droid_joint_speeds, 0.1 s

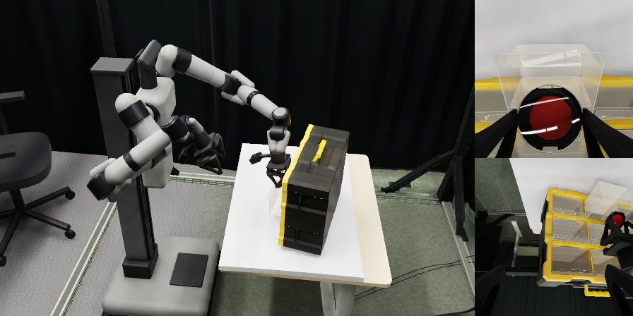R joints 51 79 114 -140 20 -67 -89, 278 -248 344, 58 -1 -81, 0 100 -1, 89. L joints -59 7 -56 -70 -49 -55 -74, 478 -69 158, 13 -2 -99, 25 97 1, 59. Camera 473 -1534 1256, -9 82 -56, 99 11 0

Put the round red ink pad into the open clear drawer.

[0.00, 0.00, 0.00, 0.00, 0.00, 0.00, 0.00, 0.01, 0.14, -0.25, 0.11, 0.38, -0.27, -0.10, 0.09, 0.41]
